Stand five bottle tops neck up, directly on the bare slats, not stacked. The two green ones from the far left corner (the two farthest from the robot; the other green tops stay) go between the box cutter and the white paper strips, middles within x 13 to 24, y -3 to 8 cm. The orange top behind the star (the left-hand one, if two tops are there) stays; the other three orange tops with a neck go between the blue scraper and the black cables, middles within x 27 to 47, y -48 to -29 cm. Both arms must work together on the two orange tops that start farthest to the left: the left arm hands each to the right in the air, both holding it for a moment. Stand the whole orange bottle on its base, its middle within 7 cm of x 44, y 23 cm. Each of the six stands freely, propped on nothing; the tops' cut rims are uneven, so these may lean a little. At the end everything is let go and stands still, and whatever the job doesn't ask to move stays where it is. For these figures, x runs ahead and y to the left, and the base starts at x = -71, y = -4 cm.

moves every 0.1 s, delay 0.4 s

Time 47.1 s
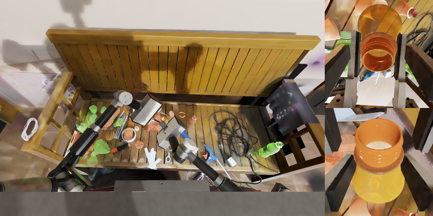C557 R504691355482550585564441549038e590649238 L501686353564577505563444554046e412640270 E500557

R546519501499517513500 L457502513502503510495
R551523502498519514500 L450508518502503513500
R553523503499520515500 L447513521503503515500
R553524503499520515500 L446514522503503515500
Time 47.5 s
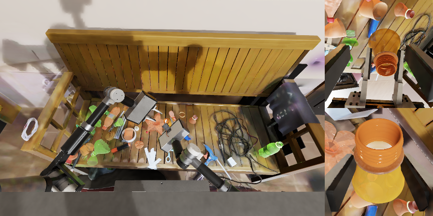C557 R510689351486549586571445543038e593650232 L493681353563578505564445554044e406640272 E500557

R554524503499520514500 L445515521502503515500
R554524504499520515500 L446514521502504515500
R554523504499520515500 L445514521503504515500
R550524503499518513500 L445514521503503515500
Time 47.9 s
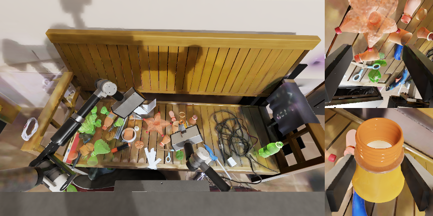C557 R533699352501548588591464519038e594649223 L472685360546589505576458549042e396636279 E500557

R546525503499517513500 L445515521502503516500
R529527502499511508500 L446515521502504516500e492489511
R512529501499504502500 L446514520503504515500e493491509
R503521500 L447514520502503514500
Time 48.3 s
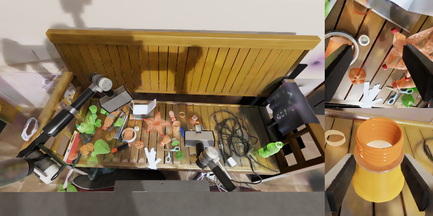C557 R558710354517552584599490486038e594649220 L445693370522597507588477542042e388630287 E500557

R500513500 L446514520502503515500
R499506500 L446513520503504516500
L446514520502504515500
L448514519502503514500
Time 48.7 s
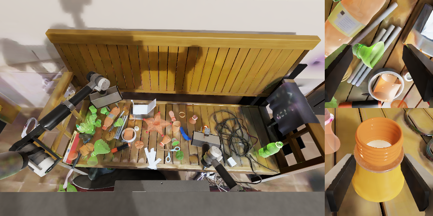C557 R568722354523555581597496476038e593649221 L424699378502600509593495537042e384626291 E500557

L450513518502503514500
L462515510501503511500
L474518504501502507500
L486516499
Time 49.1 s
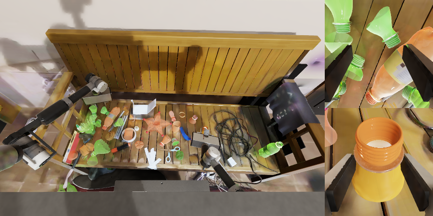C557 R568724354523555580597496476038e593649222 L397706388477596514593518532042e381621296 E500557

L495512495
L499506497
L500502499
hold
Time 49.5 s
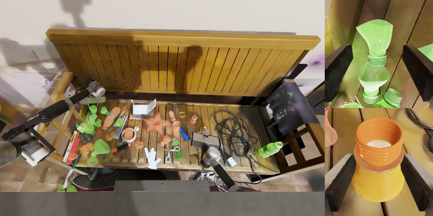C557 R568724354523555580597496476038e593649222 L384713391466593516591528529042e381619298 E500557

hold
hold
hold
R500502501
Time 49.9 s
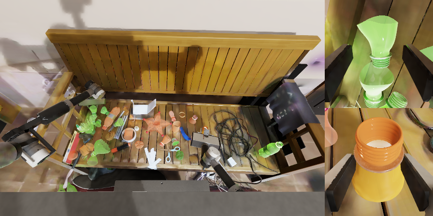C557 R568724354523555580597496476038e593649222 L384715390466593516591528529042e381619297 E500557

R500504501
R500504500
R500504500
R501504499500500500514
R500503500500500500506
R500502500
hold
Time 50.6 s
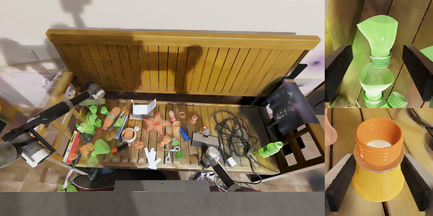C557 R568725355523555581597496475038e593649223 L384715390466593516591528529042e381619297 E500557

hold
R500500500
R500500500500500500519
R500500500500500500519
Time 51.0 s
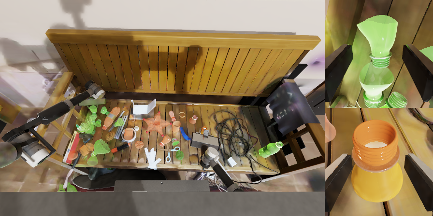C557 R568727355523555581597496475045e592649223 L384715390466593516591528529042e381619297 E500557

hold
hold
hold
hold
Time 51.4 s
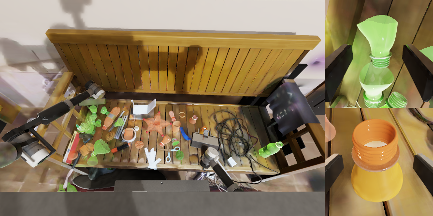C557 R568727355523555581597496475062e592649223 L384715390466593516591528529042e381619297 E500557

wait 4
R499494496 L500503497
R498489492 L500508494
R496482487 L499515489
R495476482 L500519486499501500500
R496470481 L498521488
R496466482 L496520493
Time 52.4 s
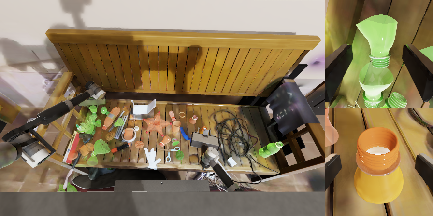C557 R567724354522554581597496476064e593649221 L384716389466593517591528529042e381620296 E500557

R497465489 L496516497
R499466495 L496512501
R500475498 L497510502
R500484500 L497507501
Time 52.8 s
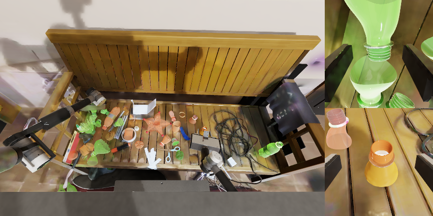C557 R564713347522554581597496476064e593648213 L383724385466593516592528528042e381622294 E500557

R501492500 L499503501500501500460
R501497500 L500501500500501500460
L500499500500500500482
L500499500500500500482
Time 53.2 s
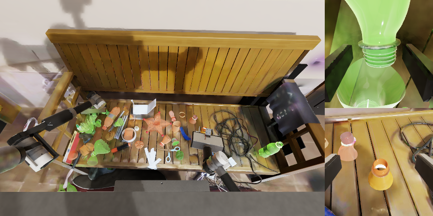C557 R563701345522554581597496476064e594647209 L382730384466593516592529528042e383622295 E500557

L500500500500500500482
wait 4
L500493502
L500486503
L501479505
L501474506500499499490
L512470496498494494490
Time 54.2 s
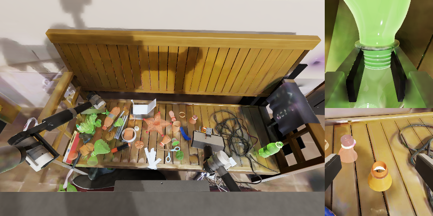C557 R564699345522554581597496476064e594647208 L382730385466593516592528527019e383622295 E500557

L521468487496489489490
L531472477494484483490
L539475469492480479490
L542480467491479478490
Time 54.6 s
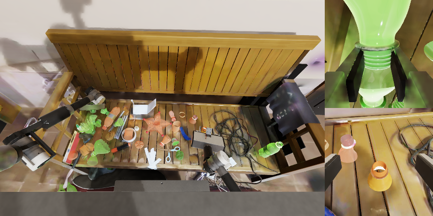C557 R564699345522554581597496476064e594647208 L384721386468594514592527529019e380621295 E500557

L542483466491479478490
L541487466491479478490
L542492466491479478490e513523472
L542494465491478479490e517525466
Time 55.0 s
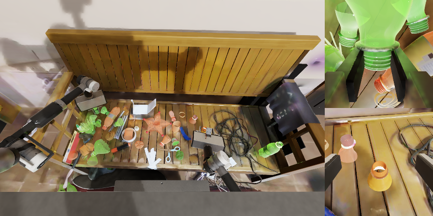C557 R564699345522554581597496476064e594647208 L398708375493600499586507551019e377624291 E500557

L543496464491478478490
L542497464490479478490
L542497464490479478490
L542498464491479478490
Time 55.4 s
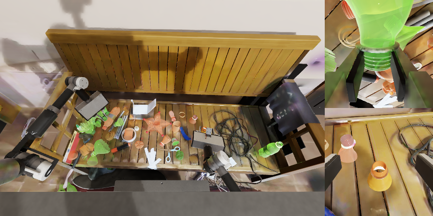C557 R564699345522554581597496476064e594647208 L419703358533594488559489580019e381633278 E500557

L541500463490478478490
L541501463490478478490
L542502463490479478490
L542504463490479478490
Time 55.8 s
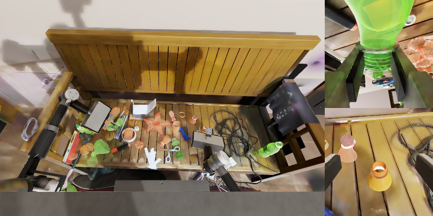C557 R564699345522554581597496476064e594647208 L436701344562578491530487594019e389642262 E500557

L542506464490478478490
L540510464490479479490
L538513465490481480490e524493450
L525521477493488487490e500497472
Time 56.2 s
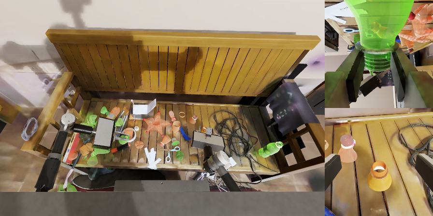C557 R564699345522554581597496476064e594647208 L457702328587548509490498600019e406648235 E500557

L511531486497495495490
L503523496499498498490
L500514499e484502505
L500506501e485502502
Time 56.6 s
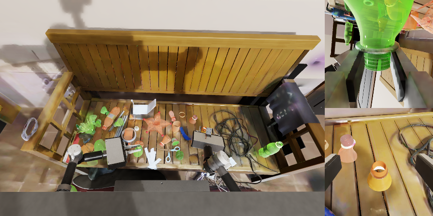C557 R564699345522554581597496476064e594647208 L471706316592527528467516593019e417647218 E500557

L500502498
hold
hold
hold
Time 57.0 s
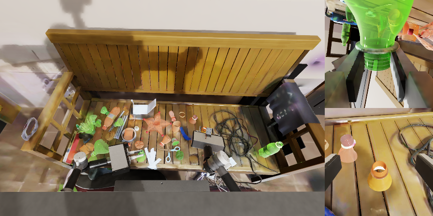C557 R564699345522554581597496476064e594647208 L473715314592525531464519591019e414647217 E500557

L500502500
L499504500
L499504499
L499504499e485501500
L499504500500500500514e482501500
L499504498500501500506
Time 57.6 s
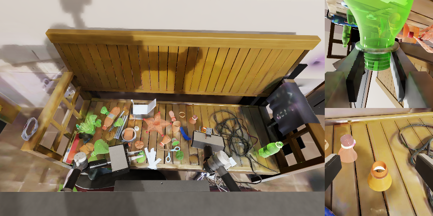C557 R564699345522554581597496476064e594647208 L473716314592525531464519591019e412647217 E500557

L500502499
hold
L500500500
Le489500499
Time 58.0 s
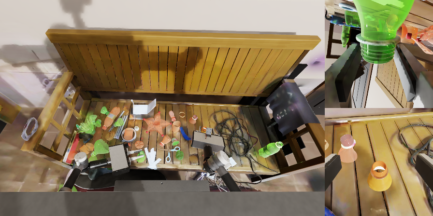C557 R564699345522554581597496476064e594647208 L472718314592524531464519591027e408648218 E500557

L500500500500500500525e489500499
L500501498500500501525
hold
hold
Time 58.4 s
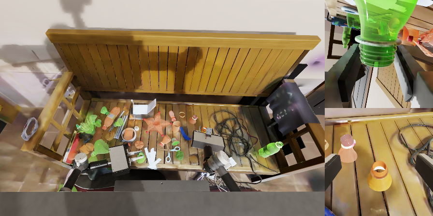C557 R564699345522554581597496476064e594647208 L472718314592524531464519591025e407648218 E500557

hold
hold
hold
hold
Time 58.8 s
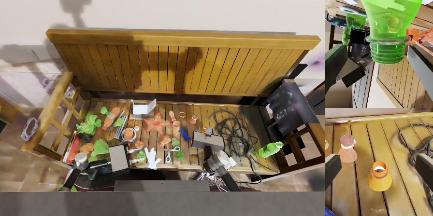C557 R564699345522554581597496476064e594647208 L472718314592524531464518592050e406648218 E500557

hold
hold
R496500499499496498483 L496495499
R492501498497493496483 L492490498
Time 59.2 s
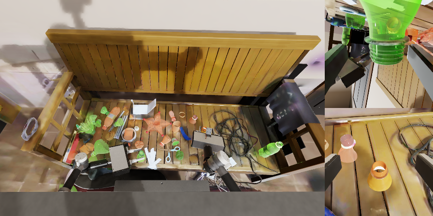C557 R564699345522554581597496476064e594647208 L472718314592525531464518592050e405648218 E500557

R489502498495489493495 L488484497
R483502497494484490500 L484480496
R478503496492479487500 L477484508502504508500e476499498
R474503496490475485500 L470489521504507515500e468500512
R472502497489473483500 L466493533507510521500
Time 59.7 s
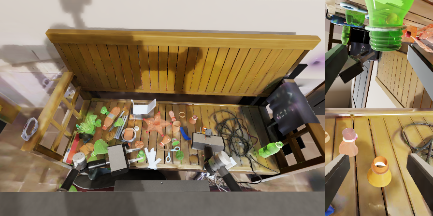C557 R561701344517557580599489487049e598647210 L470714314592524531464518591050e402648216 E500557

R470503496489472483500 L464497542507512525500
R469502497489472483500 L463497545507513525500
R470503497489472482500 L463497546508513525500
R470502497489472483500 L463497546508512526500
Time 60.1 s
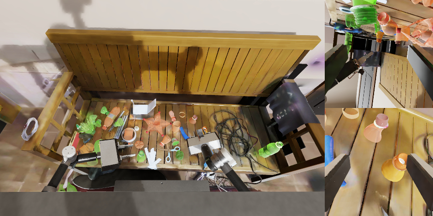C557 R549703341502568573590468528048e606648219 L457710320587542524470508595050e393647220 E500557

R469502497489471483500 L463497546507512526500
R468502497489471483500 L463496546507513525500
R468501497489472483500 L463496547507513525500
R468501497489472483500 L463496547507512526500
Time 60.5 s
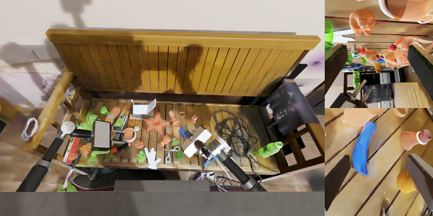C557 R536706338493581558558456569048e608648237 L440710339568572515490489599050e380645240 E500557

R467501497489472483500 L463496546507512525500e500483545
R467501497489472483500 L464496545507512525500e503482542
R467501497489471483500 L464496546507512526500
R467501497489471482500 L466496544506512524500
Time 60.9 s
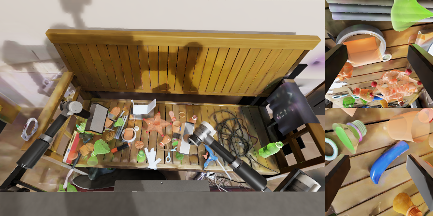C557 R525708335494591540515461591048e602646255 L425710356542590512512481598050e375640260 E500557

R467501496489471482500 L467496541506511523500
R468500496489473484500e439473516 L479504530505509517500
R470501496490475484500e435471507 L490511520503506511500
R477507495492481489500 L497512509501503505500
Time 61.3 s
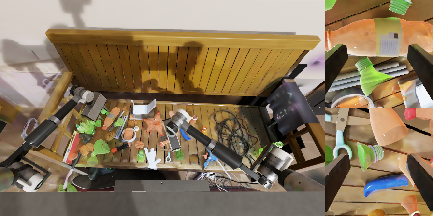C557 R510710332508598520459485590048e581637273 L406710377502598517540483590050e376632278 E500557

R485512499495487493500 L503511501
R496513500498494496500 L502506499
R501510500e492498494 L501501500
R501505501e497501495
